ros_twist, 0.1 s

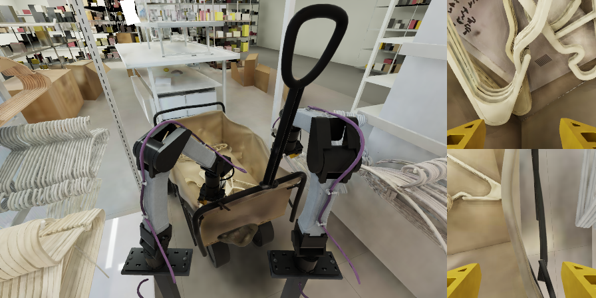R 367 -233 479, 32 -6 -95, 26 -96 14, 56. L 244 74 317, 6 5 -100, -28 -96 -6, 54. Camera -321 3 975, 84 3 -55, 3 -100 -1

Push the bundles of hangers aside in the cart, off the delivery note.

right_twist: {linear: {x: 0.019, y: 0.004, z: -0.125}, angular: {x: -0.05, y: 0.05, z: 0.01}}
right_gripper: {position: 0.047}
left_twist: {linear: {x: 0.005, y: 0.002, z: -0.106}, angular: {x: 0.00, y: 0.00, z: 0.00}}
left_gripper: {position: 0.053}
